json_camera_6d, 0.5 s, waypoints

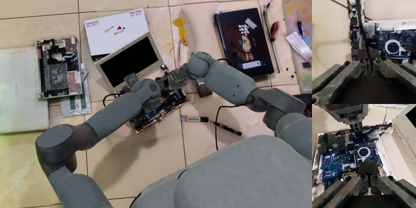R -48 -24 1354, -72 39 58, -39 -91 13, 0. L -104 16 1345, -24 18 95, 83 -48 30, 4. Camera 1356, 0 -16 -99
{"right": {"position": [-0.048, -0.024, 1.354], "rotation": [-0.576, 0.130, -0.807, -0.392, -0.910, 0.133], "gripper": 0.000}, "left": {"position": [-0.104, 0.016, 1.345], "rotation": [-0.508, -0.861, 0.031, 0.826, -0.476, 0.301], "gripper": 0.004}}

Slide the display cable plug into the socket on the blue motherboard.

{"right": {"position": [-0.034, -0.022, 1.367], "rotation": [-0.604, 0.137, -0.785, -0.392, -0.909, 0.144], "gripper": 0.000}, "left": {"position": [-0.106, 0.017, 1.345], "rotation": [-0.514, -0.857, 0.028, 0.816, -0.479, 0.325], "gripper": 0.019}}
